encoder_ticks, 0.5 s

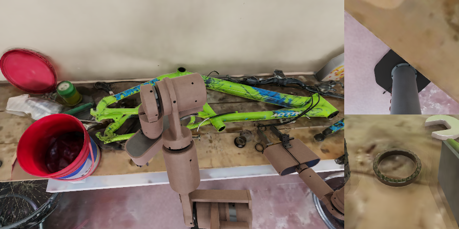R joints -63 92 18 -80 -38 63 75, 525 -27 25, 90 18 -40, 20 -98 1, 54. L joints -129 -106 85 -103 25 138 -29, 431 420 132, 2 1 -100, 67 -74 0, 81. Camera 257 399 734, 45 -6 -89, -7 -100 3
1327,3097,2253,1134,1612,2760,2901,54,584,837,3014,878,2331,3617,1722,81

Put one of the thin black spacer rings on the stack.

1336,3108,2262,1183,1603,2725,2920,55,584,837,3014,878,2331,3617,1722,81
